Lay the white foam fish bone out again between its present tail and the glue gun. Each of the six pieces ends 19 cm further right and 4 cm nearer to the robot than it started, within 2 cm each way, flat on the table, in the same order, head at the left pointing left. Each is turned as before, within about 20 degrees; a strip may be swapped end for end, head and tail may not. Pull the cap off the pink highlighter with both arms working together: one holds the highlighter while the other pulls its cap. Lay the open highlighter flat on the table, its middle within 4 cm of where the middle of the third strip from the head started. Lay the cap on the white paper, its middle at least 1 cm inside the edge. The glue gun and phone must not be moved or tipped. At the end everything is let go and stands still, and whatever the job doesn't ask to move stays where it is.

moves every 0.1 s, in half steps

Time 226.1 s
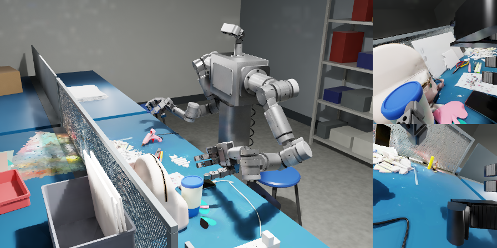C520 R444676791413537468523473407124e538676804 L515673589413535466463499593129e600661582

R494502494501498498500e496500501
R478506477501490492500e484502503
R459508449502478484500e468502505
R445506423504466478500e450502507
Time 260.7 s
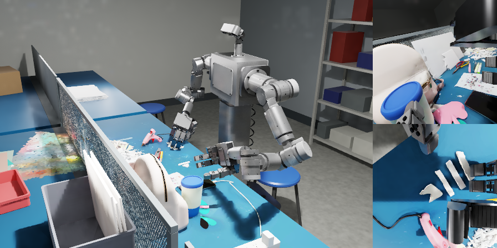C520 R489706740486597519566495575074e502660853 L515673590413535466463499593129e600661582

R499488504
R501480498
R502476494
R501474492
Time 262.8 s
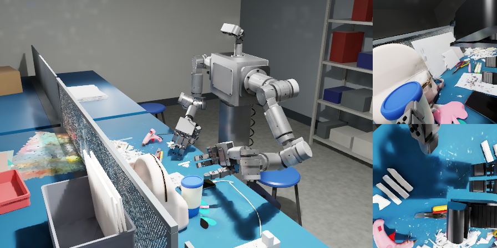C520 R494700702488597520567493574074e503671812 L515673590413535466463499593129e600661582

R526468401499496502500e512494396
R522470423e509490422
R514482456e506492455
R504492482e502496484
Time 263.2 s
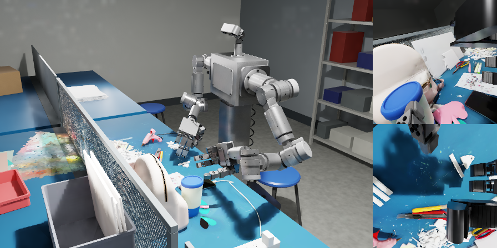C520 R498696688487597519566494575074e505670797 L515673590413535466463499593129e600661582

R499498497
hold
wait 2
R500512500
R500522500
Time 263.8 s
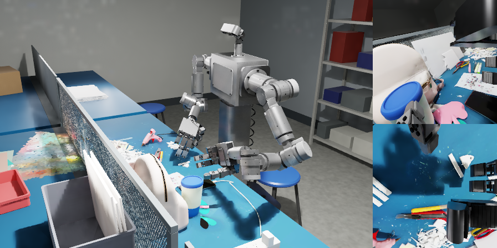C520 R498697688486597519566494575074e506670797 L515673590413535466463499593129e600661582

R497528501
R497528501e541516511
R499528502e548518509
R504530499
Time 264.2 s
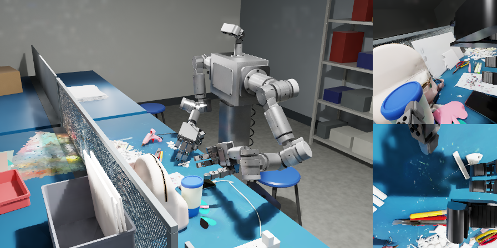C520 R497702688486597520566494575074e511672799 L515673590413535466463499593129e600661582

R500518500
R500512500
R500512500e522506504
R499510502e525506503
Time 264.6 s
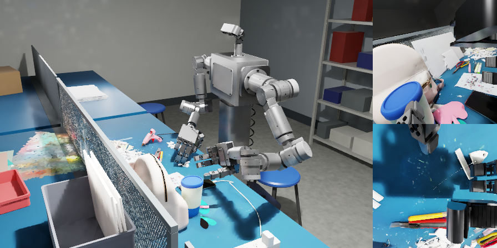C520 R497706688486597520566495575074e514673799 L515673590413535466463499593129e600661582

R502508501
R500506500
R502504501
R500502513
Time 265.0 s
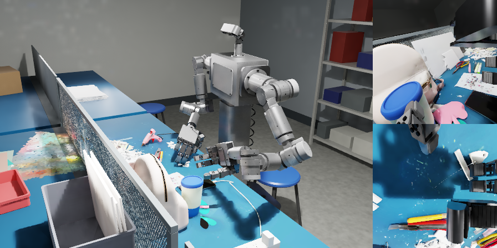C520 R497706688486597519566495575074e515673800 L515673589413535466463499593129e600661582

R497502525
R496502528
R496502528
R498502529e507506528
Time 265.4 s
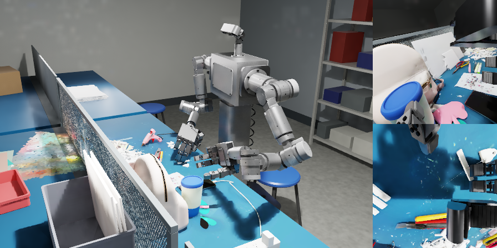C520 R496706694486597519566495575074e514674805 L515673589413535466463499593129e600661582

R498502529e507506528
R498502529
R495502530
R497502520
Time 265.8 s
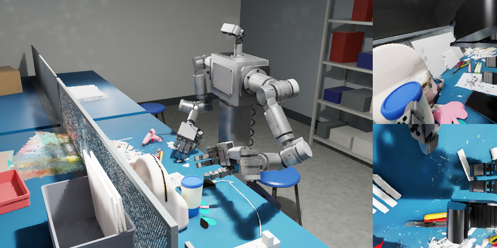C520 R496706699486597519566495575074e515675811 L515673589413535466463499593129e600661582

R499504521
R497502525
R496502528
R496502528
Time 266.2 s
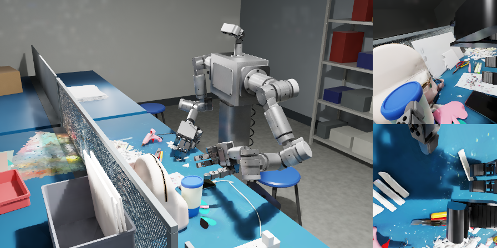C520 R495706704486597519566495575074e514675816 L515673589413535466463499593129e600661582

R497502531
R497502531
R498502529e482494532
R496500528e479492533
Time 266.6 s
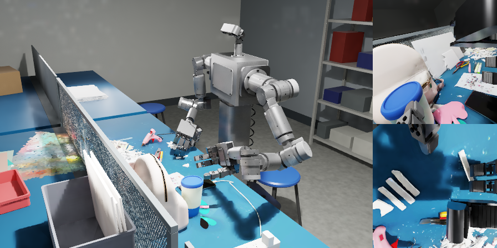C520 R494706710487597518566495575074e513674822 L515673589413535466463499593129e600661582

R494502521
R497502520
R497502525
R498502529
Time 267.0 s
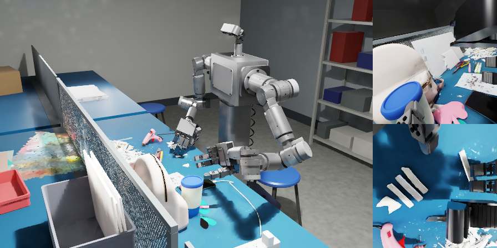C520 R494706715486597518566495575074e511673827 L515673589413535466463499593129e600661582

R497502531
R495502530e484488532
R496502528e479486533
R495502530
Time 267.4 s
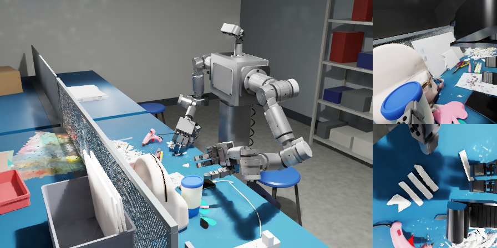C520 R493706721487597518566495575074e509671833 L515673589413535466463499593129e600661582

R495502530
R499502519
R497502520
R497502526
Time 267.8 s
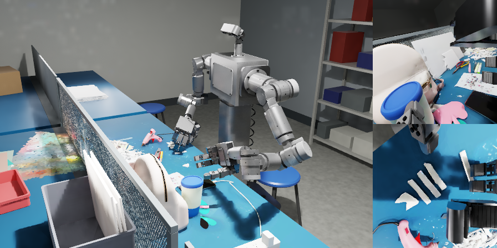C520 R492706726486597518566495575074e508669838 L515673589413535466463499593129e600661582

R497502531
R497502531e484482532
R495502530e482480532
R493502530
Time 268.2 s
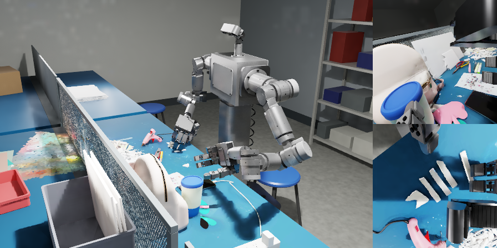C520 R492706732487597518566495575074e506666845 L515673589413535466463499593129e600661582

R496502528
R498502529
R499502521
R500502513
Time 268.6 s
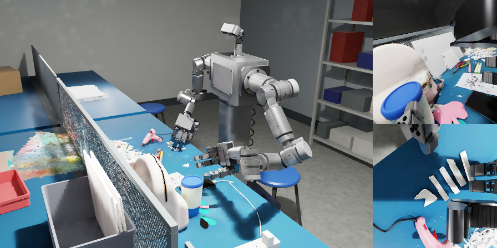C520 R491706736487597518566495575074e506664849 L515673589413535466463499593129e600661582

R499502508
R499494504e485492505
R499486502e482492502
R500480500
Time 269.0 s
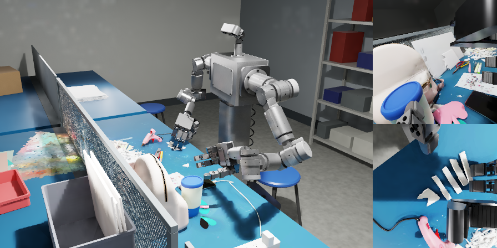C520 R492705738487597520566494575074e504663850 L515673589413535466463499593129e600661582

R500474494
R500474494
R501472492
R501472492
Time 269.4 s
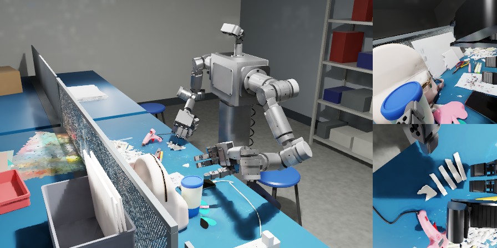C520 R492699736487597520566494575074e503663848 L515673589413535466463499593129e600661582

R501472492
R500480494
R501490498
hold
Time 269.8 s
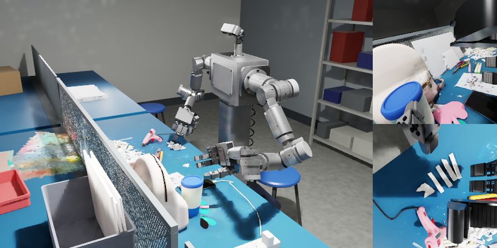C520 R492696735487597519566494574074e501664846 L515673589413535466463499593129e600661582

hold
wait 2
R500502494e500502494
R501512475e504512476
R503520452e511524451
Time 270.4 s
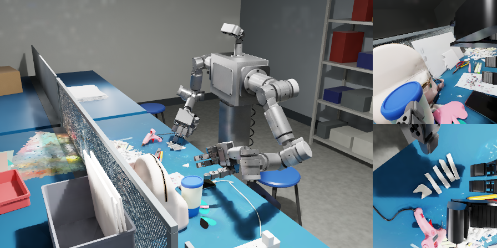C520 R492698732487597520566494574074e502666841 L515673589413535466463499593129e600661582

R508524431499504497500e516534427
R511522410e520534405
R516516393e521530389
R522504380e522522376
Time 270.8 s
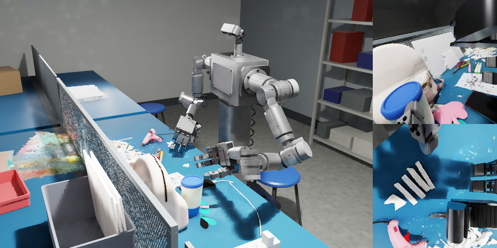C520 R495702712488597520568493573074e506672822 L515673589413535466463499593129e600661582

R526490377e522510374
R529480381e522498376
R529472391499498502500e520490388
R525468407e515484406
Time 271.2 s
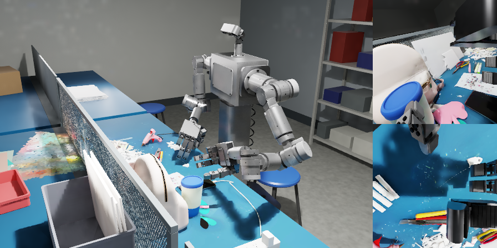C520 R500699689487597520567494574074e510672799 L515673589413535466463499593129e600661582

R519470430497496501500e511482429
R512480460e506488460
R505492485e502494482
R501498496
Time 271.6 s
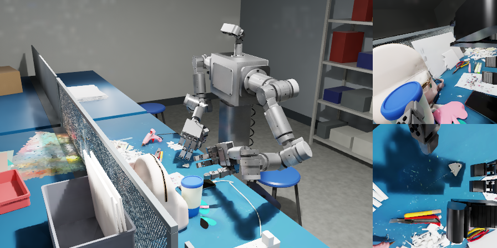C520 R503695681486597519566495575074e512670790 L515673589413535466463499593129e600661582

hold
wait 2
R500512500
R501524498
R501528498e538510505
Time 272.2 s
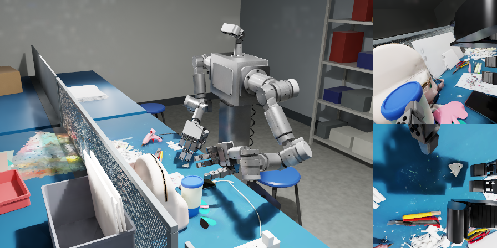C520 R502698681485597519566496575074e513670791 L515673589413535466463499593129e600661582

R502528501e547512504
R506528500
R502528501
R502518501e527504501
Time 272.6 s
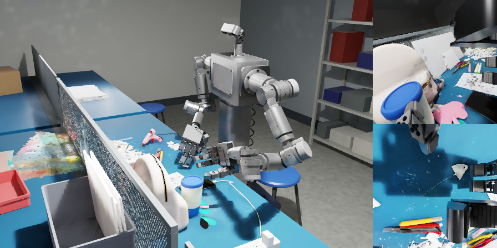C520 R502704681485597519566495575074e518672792 L515673589413535466463499593129e600661582

R502514501e532504499
R503512497
R500508500
R500506500
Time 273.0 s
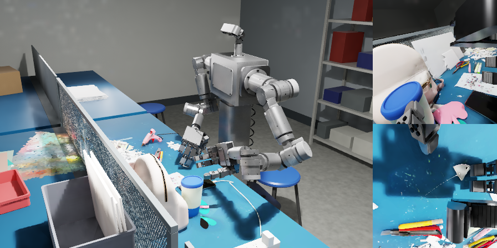C520 R503706681486597518566496575074e522673793 L515673589413535466463499593129e600661582

R500504513e516504508
R497500525e517508517
R499502527
R498502529
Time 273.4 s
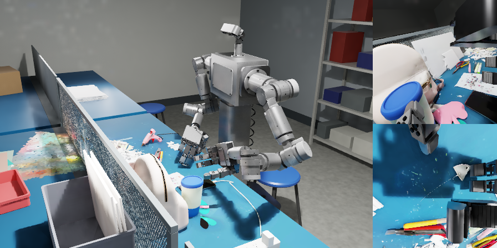C520 R502706685486597518566496575074e524674797 L515673589413535466463499593129e600661582

R498502529
R498502529
R498502523
R498502523
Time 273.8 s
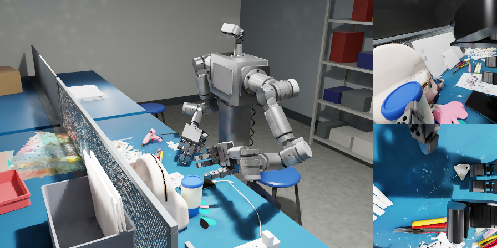C520 R501706690486597518566496575074e524675802 L515673589413535466463499593129e600661582

R497500526
R496502528
R496504528
R496502528
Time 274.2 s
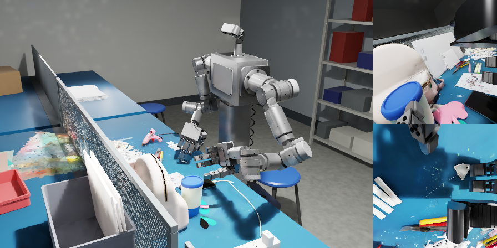C520 R501705696486597518566496575074e523676807 L515673589413535466463499593129e600661582

R497502526
R498502523
R500502513
R500502511
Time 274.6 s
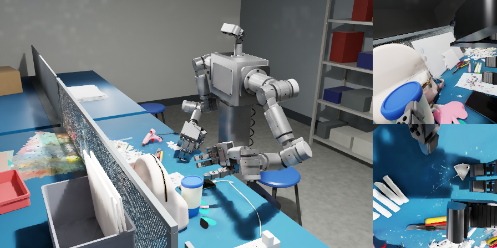C520 R500706700486597518566496575074e522676811 L515673589413535466463499593129e600661582

R499500515
R498500516
R498502516
R499502515
